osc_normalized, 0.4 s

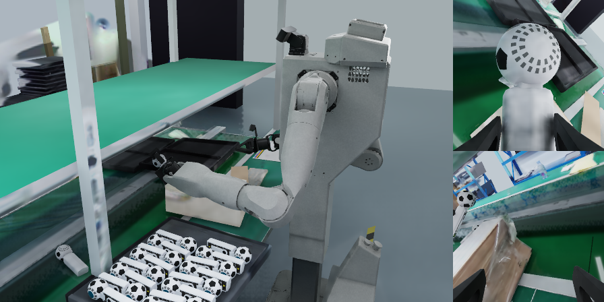R 400 -141 209, 84 53 -11, 42 -77 -48, 72. L 570 258 225, 57 -76 -32, -53 -64 56, 44. Camera -271 1679 903, 35 -87 -34, -93 -37 0

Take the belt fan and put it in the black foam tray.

[-0.081, 0.121, 0.101, 0.204, -0.033, 0.158, -0.59, -0.192, -0.249, 0.186, -0.218, -0.072, -0.075, 1.00]
